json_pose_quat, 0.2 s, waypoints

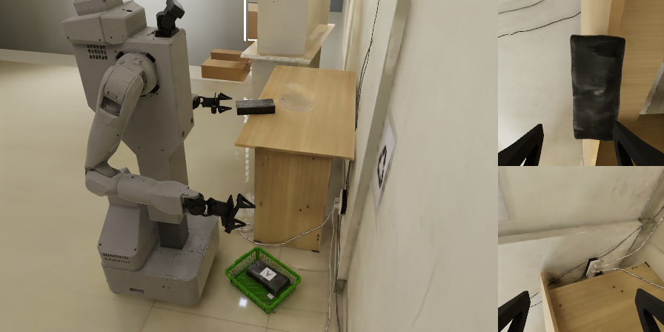R 452 -278 738, 85 32 -41, -38 -14 -91, 88. L 172 632 765, 98 18 -5, -5 -1 -100, 58. Base. Head 25 40. Camera 656 -1341 1707, -15 81 -56, 98 18 0
{"right": {"position": [0.452, -0.278, 0.738], "rotation": [0.446, -0.690, 0.479, -0.310], "gripper": 0.088}, "left": {"position": [0.172, 0.632, 0.765], "rotation": [0.529, -0.557, 0.465, -0.439], "gripper": 0.058}, "base": [0.000, 0.000, 0.000], "head": [0.441, 0.693]}

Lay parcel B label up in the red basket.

{"right": {"gripper": 0.090}, "left": {"position": [0.173, 0.632, 0.765], "rotation": [0.529, -0.558, 0.465, -0.439], "gripper": 0.090}}
